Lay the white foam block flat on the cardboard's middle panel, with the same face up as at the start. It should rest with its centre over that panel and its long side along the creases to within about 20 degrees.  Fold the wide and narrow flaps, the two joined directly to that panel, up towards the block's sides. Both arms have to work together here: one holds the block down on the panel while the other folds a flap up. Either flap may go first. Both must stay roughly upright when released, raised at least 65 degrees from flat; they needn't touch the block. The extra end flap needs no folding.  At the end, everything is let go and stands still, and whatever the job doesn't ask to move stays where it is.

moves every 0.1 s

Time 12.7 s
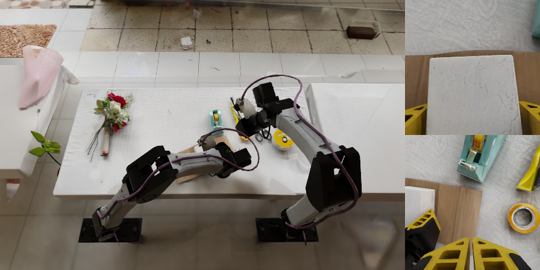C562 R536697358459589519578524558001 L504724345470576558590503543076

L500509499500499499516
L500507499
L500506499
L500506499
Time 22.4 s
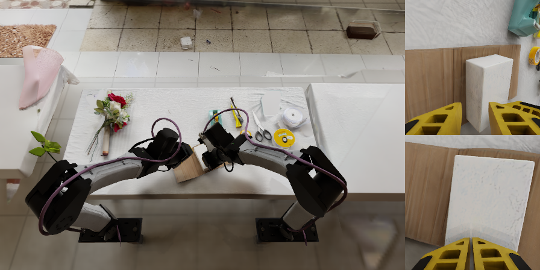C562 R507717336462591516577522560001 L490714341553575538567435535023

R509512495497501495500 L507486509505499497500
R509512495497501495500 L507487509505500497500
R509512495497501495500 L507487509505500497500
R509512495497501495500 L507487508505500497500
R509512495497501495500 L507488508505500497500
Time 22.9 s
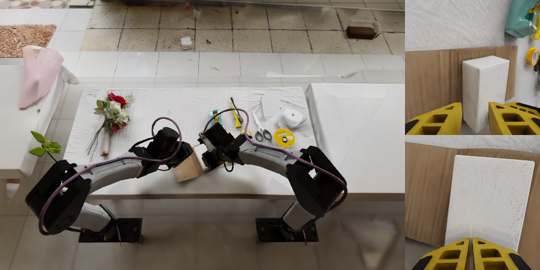C562 R507717336462591516577522560001 L490713342554575539567434534023

R509512495497501495500 L506490506504500497500
R509512495497501495500 L504492505503500498500
R509512495497501495500 L502495503
R509512495497501495500 L501497502
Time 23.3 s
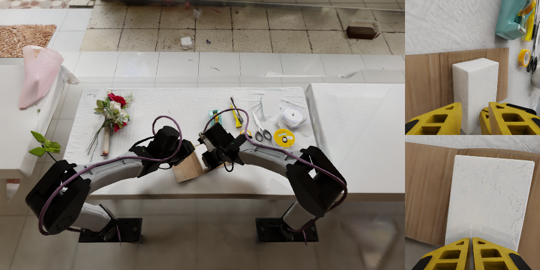C562 R507717336462591516577522560001 L492711343555572542566432532023

R509512495497501495500
R509512495497501495500
R509512495497501495500
R509512495497501495500 L492503494498500504500
R509512495497501495500 L485506489496500508500
R509512495497501495500 L470511478492500515509
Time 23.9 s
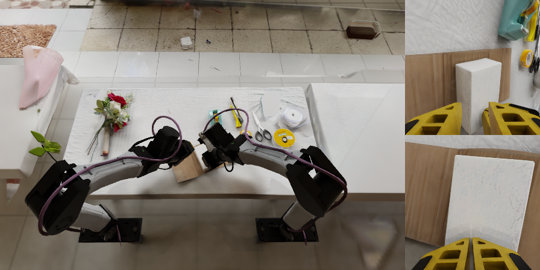C562 R507717336462591516577522560001 L490712342553574541567434533025

R509512495497501495500 L458515468488500522509
R509512495497501495500 L455520467487500524510
R509512495497501495500 L456526468486501525505
R509512495497501495500 L465534474488501521500
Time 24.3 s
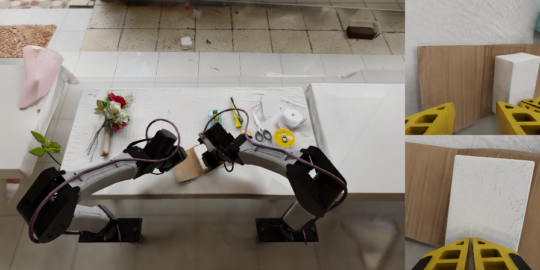C562 R507717336462591516577522560001 L480716335538586534578450538036

R509512495497501495500 L473537480491501517500
R509512495497501495500 L481534486493501512500
R509512495497501495500 L485533487494501510500
R509512495497501495500 L490526490496501506500
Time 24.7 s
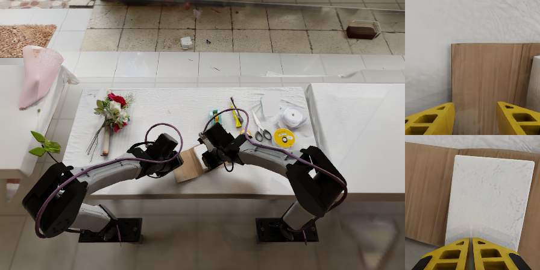C562 R507717336462591516577522560001 L476723333530591530582460540036

R509512495497501495500 L493520493497501504500
R509512495497501495500 L496518494498501504500
R509512495497501495500 L497516495497501504500
R509512495497501495500 L500513496497500504500
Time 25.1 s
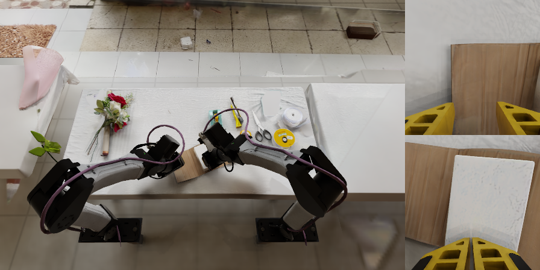C562 R507717336462591516577522560001 L477726333529591530583461540036

R509512495497501495500 L501510498497500503500
R509512495497501495500 L503506499498500502500
R509512495497501495500 L506503501
R509512495497501495500 L507501501
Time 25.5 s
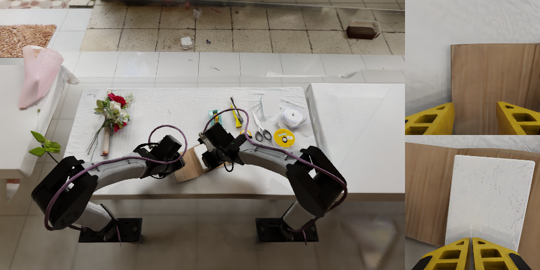C562 R507717336462591516577522560001 L477727334527592529584463540036

R509512495497501495500 L509500502
R509512495497501495500 L506502500
R509512495497501495500 L501505496497499501500
R509512495497501495500 L497506494497499502500
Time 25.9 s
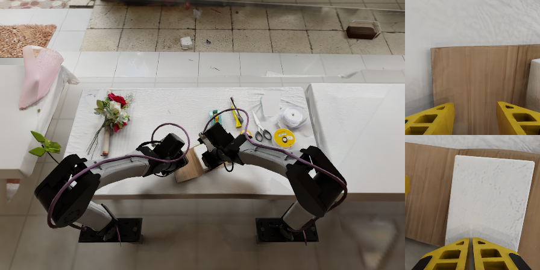C562 R507717336462591516577522560001 L480726335528591530584461539036

R509512495497501495500 L497506494497499502500
R509512495497500495500 L496506495497499502500
R509512495497500495500 L496506495497499502500
R509512495497501495500 L496505495497499502500
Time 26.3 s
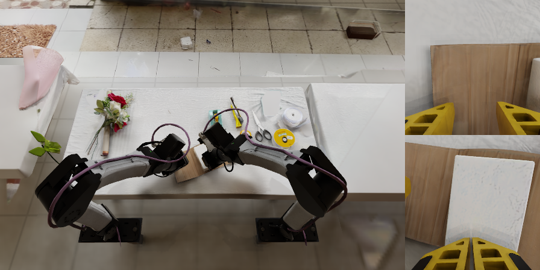C562 R507717336462591516577522560001 L480726335528591530583461539036

R509512495497501495500 L496504496497500502500
R509512495497501495500 L496503496
R509512495497501495500 L497503497
R509512495497501495500 L498502498
